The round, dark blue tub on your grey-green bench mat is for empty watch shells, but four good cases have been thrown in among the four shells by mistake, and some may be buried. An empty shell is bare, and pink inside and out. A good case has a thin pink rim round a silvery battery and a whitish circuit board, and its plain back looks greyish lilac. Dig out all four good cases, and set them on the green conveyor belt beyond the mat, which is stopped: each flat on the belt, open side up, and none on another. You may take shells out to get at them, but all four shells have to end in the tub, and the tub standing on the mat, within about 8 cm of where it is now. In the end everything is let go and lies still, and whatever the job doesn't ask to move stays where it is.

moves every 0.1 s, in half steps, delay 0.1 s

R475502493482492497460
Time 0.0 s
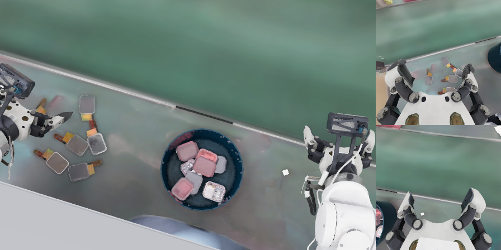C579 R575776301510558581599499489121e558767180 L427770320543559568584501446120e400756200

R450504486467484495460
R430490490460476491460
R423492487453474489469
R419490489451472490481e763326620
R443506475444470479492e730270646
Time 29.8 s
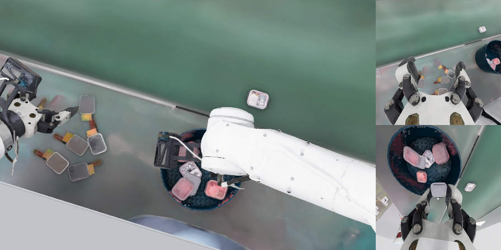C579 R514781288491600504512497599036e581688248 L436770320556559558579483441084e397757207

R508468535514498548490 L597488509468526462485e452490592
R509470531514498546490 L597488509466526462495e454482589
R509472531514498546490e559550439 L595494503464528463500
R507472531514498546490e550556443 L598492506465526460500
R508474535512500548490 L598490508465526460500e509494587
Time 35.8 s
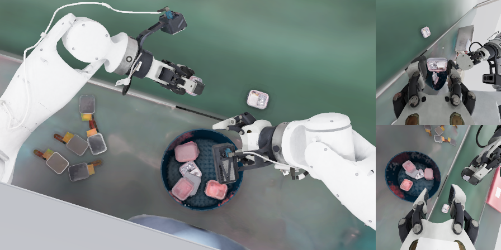C579 R513773295433573513479464591052e603705225 L504777324581554479541421455046e404739275

R453538439503466453500e452448571 L473540527519504557490
R457538440500466452500 L474540531519504557490
R456538438498464452500 L475540528519504555490
R461536445498466457500 L473540529517504557490e546448543
R465532452497468463500e404450568 L473540529517504557490e556444542
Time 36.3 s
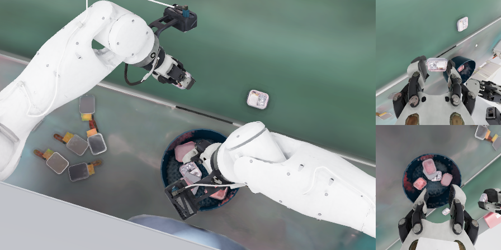C579 R503783280467594499443481580052e589695242 L495789331543590488572459444046e411730284

R478522469496478474500e421450549 L470542534519504557490
R490514486500486479500 L470544532517504556490
R497506497501494489500 L482556524511502536490
L496566522506500519490
R503500503e486470502 L495556512502500508490e535498500
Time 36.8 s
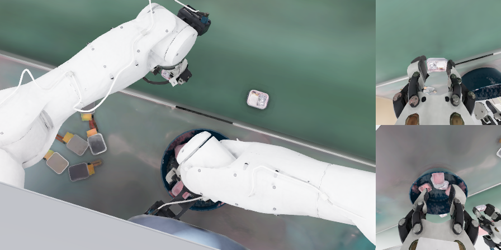C579 R499787274485599493430494571052e574688252 L489801338503600500579498439046e426722290

R503500503e482464501 L496534501e515494502
R506498507 L492514509
L495508506
L501504502500500500515
Re488480502 L500502500500500500515
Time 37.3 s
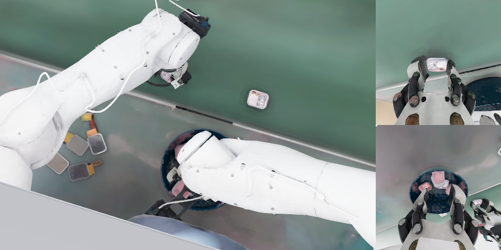C579 R499787274485599493430494571052e572684252 L489808339501600501579500438047e430722290

Re488480502 L500500500500500500512
hold
hold
hold
hold
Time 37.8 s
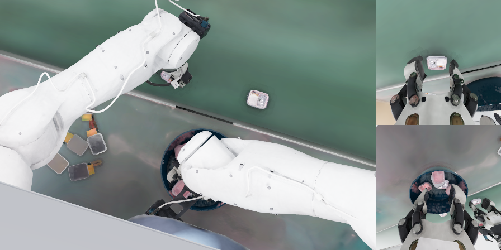C579 R499787274485599493430494571052e571682252 L489808339501600501579500438059e430722290

hold
hold
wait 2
R500518500 L498478501
R501536502 L496454501
R499548498 L485434505
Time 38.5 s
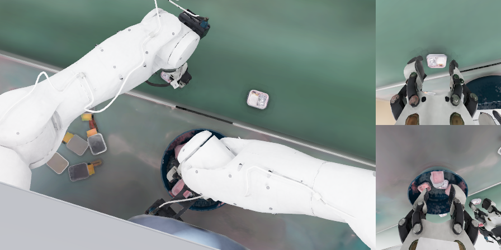C579 R499789275485599494430493571052e571683253 L488806338500600500579500438059e428721290

R499550496e483520511 L473428506
R496544495e480514510 L456422507e444448515
R498536494 L450418507e439440514
R496528495 L441416513
R496522495 L444418508
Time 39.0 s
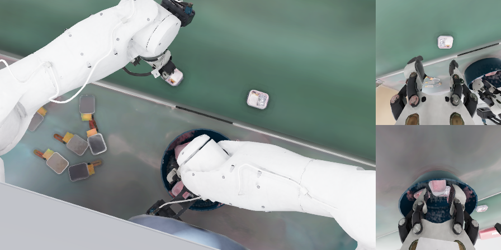C579 R499799275485599494430494571052e567688255 L478788339501600500579499439059e416711293

R497514497 L470450505
R497510497e489496503 L493480504e493466504
R499506498500500500473e489492503 Le504474505
R502502501500500500473 L494496508
R500500500500500500483 L499498504
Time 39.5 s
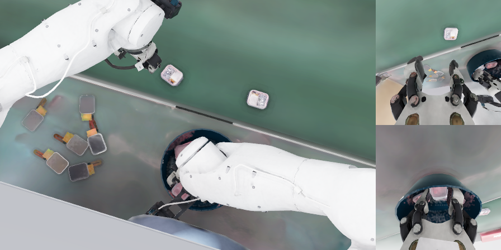C579 R498802274485599493430494571041e565688256 L473780339501600500579499438059e410704294

R500500500500500500487
R500500500500500500487
R500500500500500500487
R502490499
R504480501
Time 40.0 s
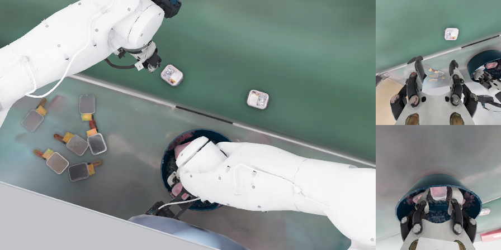C579 R498802274485599493430494571039e566688256 L473780340501600500579500438059e410703294

R502452499
R499432496 Le503472503
R498420499 Le504466505
R500420500 L493496504
R499452498
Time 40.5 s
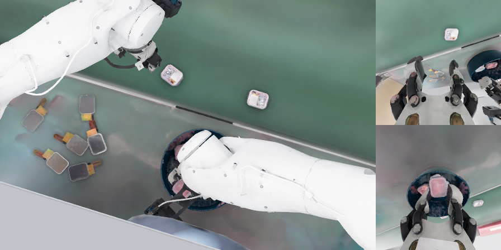C579 R499788275485599493430494572039e568679253 L473780340501600501579500438059e410700294

R498484499e494480495 L501502496
R498500492e492490500
R500500494
R500500494
R500500494
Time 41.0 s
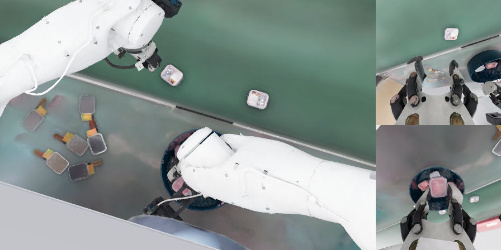C579 R499784275485599494430493571039e568675252 L473780340501600500579500438059e410700294

R500500494
hold
hold
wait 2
R525508513495500485490
R552514526491500471490
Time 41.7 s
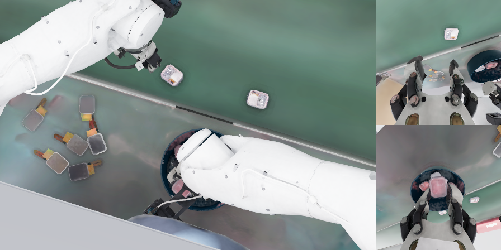C579 R500784274487599492430496571039e566675252 L473780340501600500579500438059e410699294

R566522545494502466490
R573528547494504466490e438494516
R567536543494502473490e444504515
R561538542496502478490
R537552526498502488490
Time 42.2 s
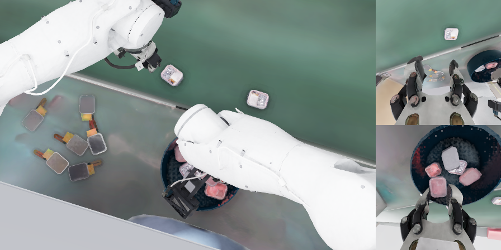C579 R516791282512598484432520571039e555674255 L473780340501600500579500438059e410699294

R514564512
R502550501e466520510
R501532502e460502506
R505514509
R505510509
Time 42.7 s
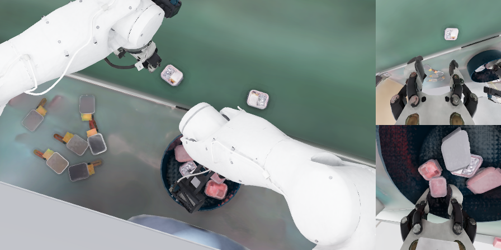C579 R519802283515597483433523571039e550680258 L473780340501600500579500438059e410699294

R499508504500500500514
R499504504500500500510e488500502
R499502504502500499507e488498502
R500500508
R500500506
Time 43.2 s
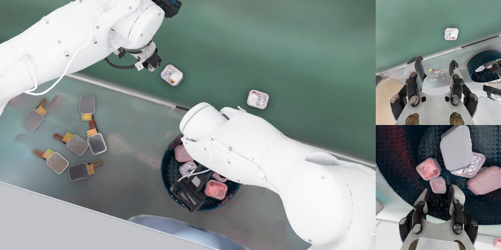C579 R520803284515597484433522571048e548680258 L473780340501600500579500438059e410699294

R499500502
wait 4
R501486502
R501472502
R498446499
R496428495
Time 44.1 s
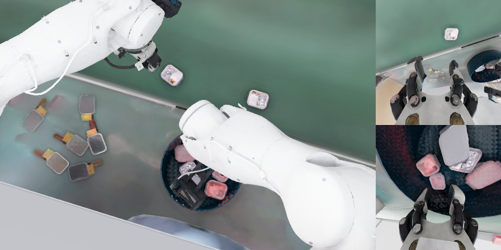C579 R520799285516597484433522571048e548677257 L473780340501600500579500438059e410699294

R475442487504482513500e512440476
R455466476510468526500e522450475
R448480459512462528500
R446484458515462529500
R448488459512464526500
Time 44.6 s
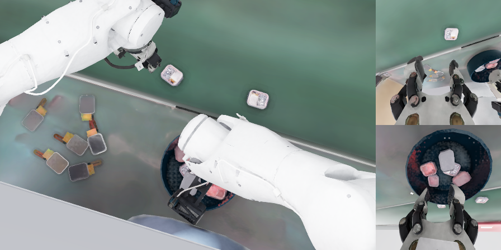C579 R510789282502600496417504556048e553666252 L473780340501600500579500438059e410699294

R456488463513468521500
R467492472509478516500
R479494477505484511500
R490496486502492506500
R497498489
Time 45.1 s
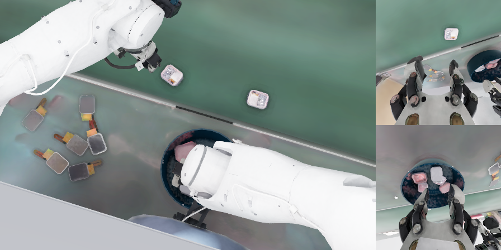C579 R501787277487599504408486537048e558665250 L473780340501600500579500438059e410699294

R498500494
R498500494
R498500494
R498500494
hold
hold
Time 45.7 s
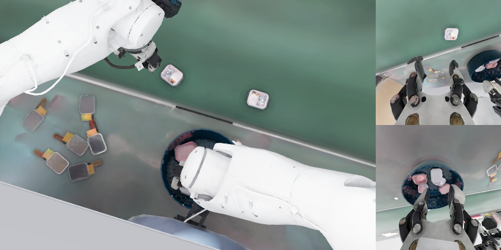C579 R501787276486599503408486536048e558665250 L473780340501600500579500438059e410699294

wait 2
R500524500
R500550500
R504566499
R502566501
R501554502
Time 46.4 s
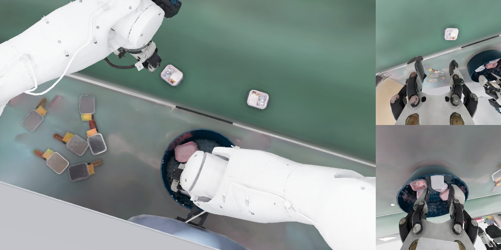C579 R500796275485599503408485536048e557671253 L473780340501600500579500438059e410699294

R499542504
R498528507
R500522506e502526508
R500516506e504520505
R499510504
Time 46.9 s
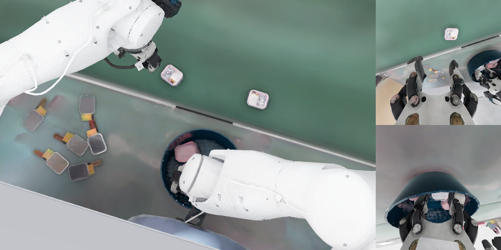C579 R500804275486599503408486536048e556677256 L473780340501600500579500438059e410699294

R500504506502502499477
R500502508502502499477
R502502506502500499485
R501502504502500499487
R501502504502500499487
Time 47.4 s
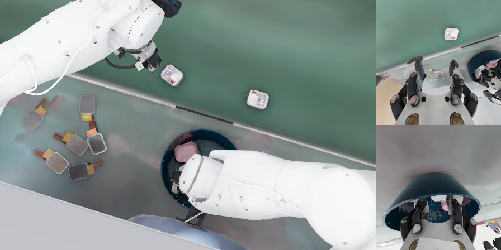C579 R499805275486599503408486536039e556678256 L473780340501600500579500438059e410699294

R501502504502500499487
R501492504
R503482503
R502448501
R502420499
R501406504
R501404504e531444464
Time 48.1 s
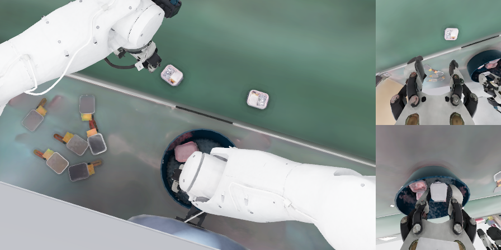C579 R500793275486599503408486536039e558671253 L473780340501600500579500438059e410699294

R501442504e523472479
R497480503
R501500496
R501500496
hold
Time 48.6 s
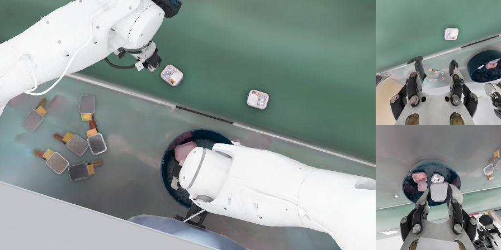C579 R500784276486599504408485536039e562665249 L473780340501600500579500438059e410699294

hold
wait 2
R505494509494514508490 L506496492508506493500
R508488519487528519490 L510492484516512485500
R512484532485542527490 L515488475522518477500
R513484538484546530490 L518488470524520474500
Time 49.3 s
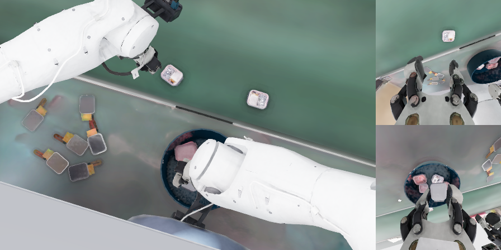C579 R500782277478597500415480548039e567666248 L475778339509599509575499434059e404699292

R515486537482548530490 L518488463524522474500
R518486539484548530490 L516488464526522474500
R517486537482546530490e565542474 L516488464526522474500
R517484537480546531490e561544473 L516490464524520474500
R513482538478544532490 L518490463524520474500
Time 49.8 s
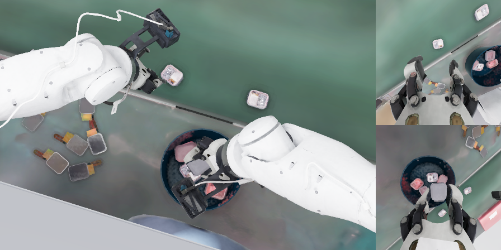C579 R504778284452588499448472581039e582673242 L480774332535589528562500421059e386701284

R515482537476542530490 L516490464524522474500
R518484539469538530490 L516490462524522474500
R518486539467536531490 L514492462524520476500
R518486540467536529490 L514494462524520476500
R517486537465534529490 L514494462524520474500
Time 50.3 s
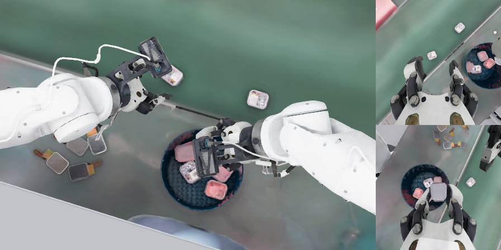C579 R506773291429570498486488598039e590682239 L486769325561569539547508412059e375702275

R520486538465534531490e512540498 L512494463522520475500
R522490537463534530490 L514496462522520477500
R520488538461530530490 L514494464524520476500
R520488538461526528490 L514496462524520474500
R519492536458520527490 L512496465522520475500
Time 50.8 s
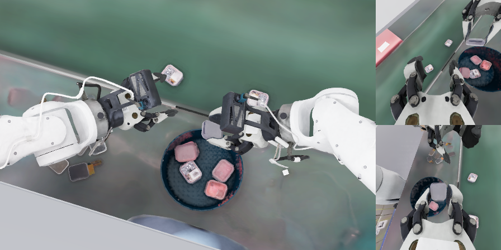C579 R508767298411546500512523597039e593691239 L492763317583541539533521408059e369704268

R519492534459522525490 L509500468522520477500
R514502525475510514490 L505504482513510488500
R513492523471506523490e514708444 L507504483513510488500e503524497
R519480534458510535490e482676468 L517490478523516479500e508530500
R533478542446518541490e466626489 L533496484524514476500
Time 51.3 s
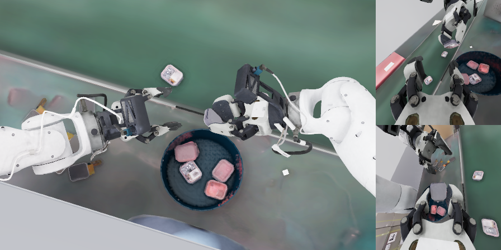C579 R509764303405532497515551585039e594710236 L495760310593517531524533409059e370709268

R536482544438520546490e457590504 L548496498526510476500
R525486536447516539490e457560511 L561496507525506478500
R515494531458512527490 L563498517523500480500
R509496522472508519490 L552496514517500487500
R506502515483506511490 L534500509512500490500
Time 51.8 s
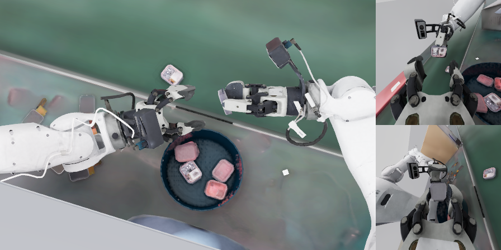C579 R514758311400502502503583555039e587728237 L508757310596492526527548416059e380720274

R504504507491504505490 L514500506507500496500e515522500
R503504503 L505504503
R501504504 L501504504
R501504502 L501504502
R501506502
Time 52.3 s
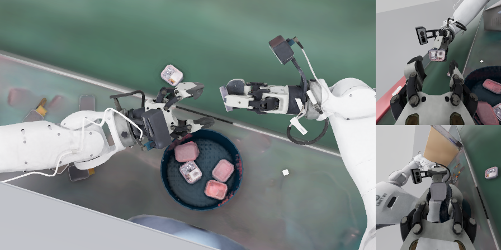C579 R514757312400499503500586551039e585729237 L511756311596488526528550418059e384724275

R502504501
hold
hold
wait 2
L516500504500496500500
L534498509502492499500
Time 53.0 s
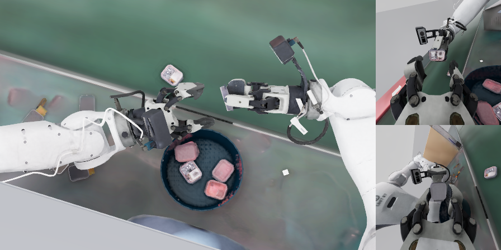C579 R514758312400499504501586550039e585729237 L512757312596488527529550418059e384724275

L540494509501494498500
L536494510
L526494511
L519492509
L511494507
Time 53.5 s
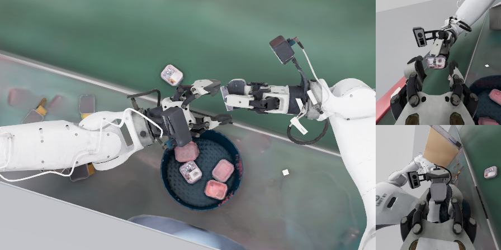C579 R514758312400499504501587550039e585729237 L520756313595488529531550420059e390727277

L506496505
L503498503502500499471
L503498503502500499471
L501496502500500500481
L500496500500500500486
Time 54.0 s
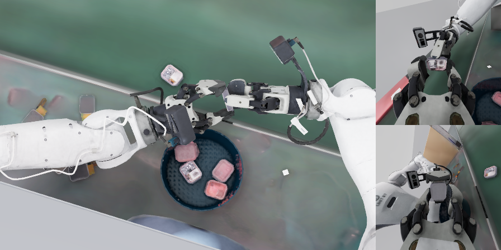C579 R515758312400499504501587550039e585729237 L521756314595487530532551420045e391728278

L502498499500500500486
L502498499500500500486
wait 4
R498500499500500500517
R498500499500500500517
R498500499500498500513
hold
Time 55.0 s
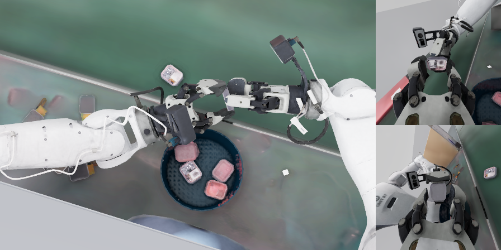C579 R514758312400498504501587550053e585729237 L521756314595488530532551420045e391727278

hold
hold
hold
R523500499 L479502494
R543502498 L459506489
R533514486503502480500 L444524500495500518490
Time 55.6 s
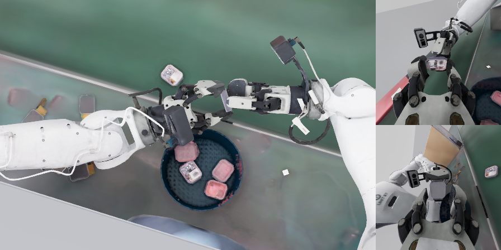C579 R516758312400498503500587550054e586728237 L519756314595487529532551420045e389726277

R511526474504504465500 L443536513491500534490
R484528453507500452500 L444534529490500545490
R469534445506500444500e558464449 L448538536487500554490
R461532439508498443500e545470455 L448538543487500556490
R458526442509498447500 L450534542487502554490e488464502
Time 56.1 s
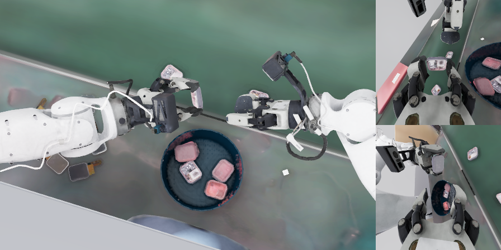C579 R517768304408537508536578552054e597721228 L505768319592527529512550414045e380715276

R459530441508496443500 L448538543487502554490e500476508
R459532441508496443500 L450534548489502553490
R459532441506496444500 L450536550487500556490
R459534439506496444500 L452534548487500556490
R454532438504494443500e464490555 L452536548487502554490
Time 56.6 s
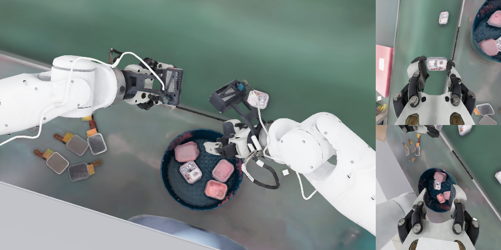C579 R511779292439578513571546554054e600713228 L491781328566573520487537408045e383708280

R456534438504494443500e446492570 L450540548487502554490
R456530444504494451500 L450540548486502556490
R464528448501492456500 L449540546486502556490e587502541
R475520464500494466500 L452540548486502552490e596506536
R480514475501496477500 L453544545486502550490
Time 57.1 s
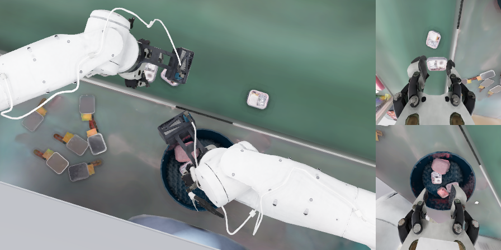C579 R504787280480597515583509555054e587710243 L477793338522597506471512405045e400706290

R492506488501498489500 L470558538492500536490
R496502495 L486570531497498518490
L491558511496500507490
L492538500
L498520499
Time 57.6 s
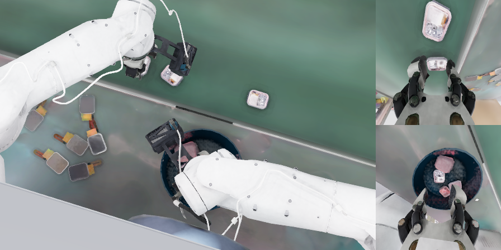C579 R502788278487598515583502556054e582708247 L472806344500600500469500405045e418710294

L497514497
L498508499500498500515e505490503
L498504501500498500515e503488503
L495500504501500502512
hold
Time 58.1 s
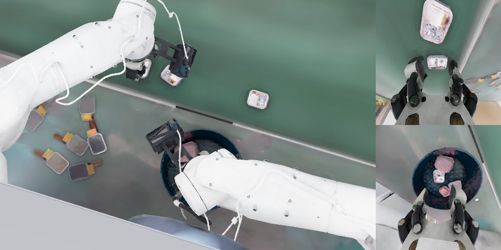C579 R502788278487598515583502556054e582709247 L472809344500600500469500405057e419710294

hold
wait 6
R500526500 L500476500
R500550500502502501500 L498454501
R501566498502504501500 L485434506
R501568496501504502500 L473426506
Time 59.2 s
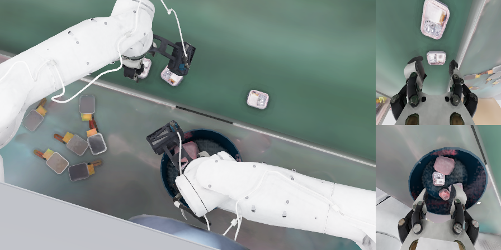C579 R502794279486598517583502556054e582711247 L470803344500600499470499405059e417707294

R500556500 L456420507
R499542502e494536493 L450416507
R497528505e494528493 L446414508
R496522501 L448416507
R495512504 L469450507
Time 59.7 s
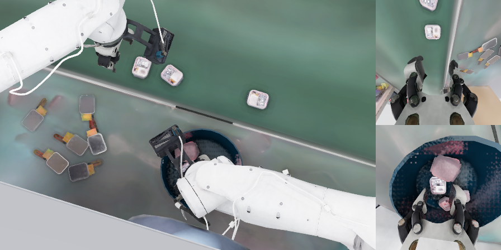C579 R502805279486598517583502555054e581719246 L459784344500600499470499405059e404697293

R497508503 L491480505
R499506502501500502470 Le500486500
R501504502500500500470 Le500486500
R501504502500502500481
R500502500500502500489
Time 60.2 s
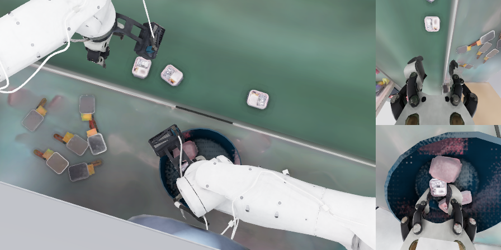C579 R501806279486597517583503555037e580720246 L456780345500600499470499405059e401693292

R500502500500502500489
R500502500500500500489
R502492499
R501482498
R501444498
